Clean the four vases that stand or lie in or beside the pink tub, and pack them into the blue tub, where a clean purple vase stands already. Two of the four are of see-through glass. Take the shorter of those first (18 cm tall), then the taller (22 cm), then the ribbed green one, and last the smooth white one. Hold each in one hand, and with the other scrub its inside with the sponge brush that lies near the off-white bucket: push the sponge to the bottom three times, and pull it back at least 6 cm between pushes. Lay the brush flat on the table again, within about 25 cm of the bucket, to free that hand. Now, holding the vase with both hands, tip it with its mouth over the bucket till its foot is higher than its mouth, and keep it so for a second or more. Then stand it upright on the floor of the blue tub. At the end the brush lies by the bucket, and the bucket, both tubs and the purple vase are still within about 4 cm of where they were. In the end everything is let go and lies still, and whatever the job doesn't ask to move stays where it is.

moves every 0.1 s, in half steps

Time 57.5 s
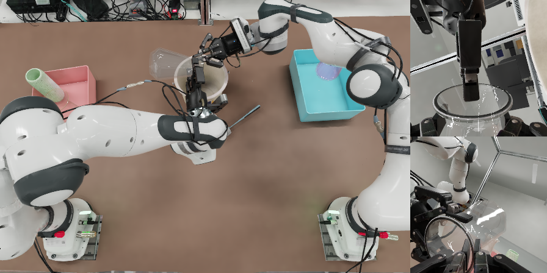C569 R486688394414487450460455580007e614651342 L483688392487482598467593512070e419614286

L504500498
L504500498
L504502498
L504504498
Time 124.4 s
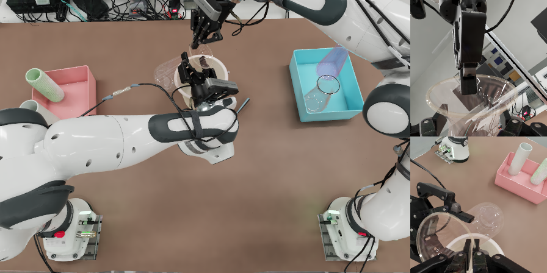C569 R487664388448581473439487578004e601614315 L486669386474487596572564528071e416609277

R516494510508506480496 L528492498510502484516
R514500510506504486496 L524498498508502490516
R514502510504504490496 L522500500506500494516
R514506512504504490500 L518504500506500496511
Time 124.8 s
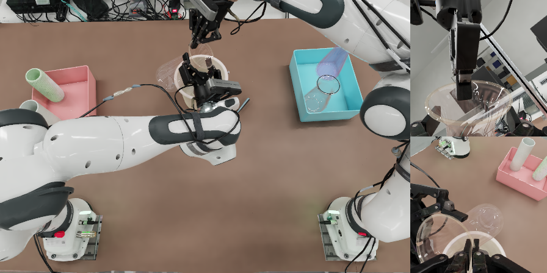C569 R487663387451584475438487578003e599614314 L489668385476486596575560527086e416609276

R520506516502506490500 L504508506504496496500
R520504516502506492500 L500510508504496496500
R518504516502506492497 L500510508504496496500
R518504516502506492497 L500510508504496496500
R518504516502506492497 L500510508504494496500
R518504516502506492497 L500510508504494496500
R518504514502506492497 L500510508504494496500
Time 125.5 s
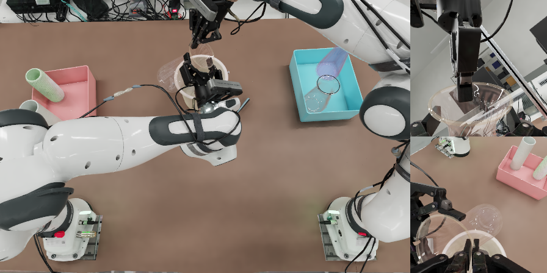C569 R487664388452584475438487578003e599615314 L489667384477486596575560527086e416609276

R516502518502506492497 L502514494504494496500
R512498520500504494497 L502520480504494496500
R508496526 L500528452502492496500
R508494532 L496536428502490494500
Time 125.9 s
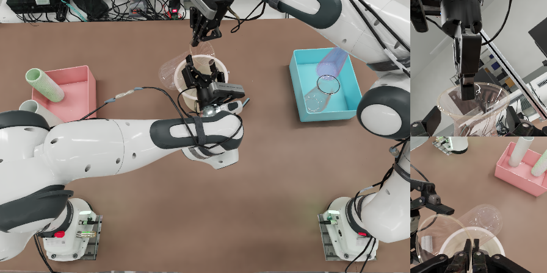C569 R487664390452585477439487578003e599616315 L491667382478485596576560527086e417610276

R506496530 L492538432502488494500
R520494540506502494497 L458548446498480488500
R532492550512502492497 L422556464496472482500e508508502
R542488556516502490497 L400560478492466478500e502502510
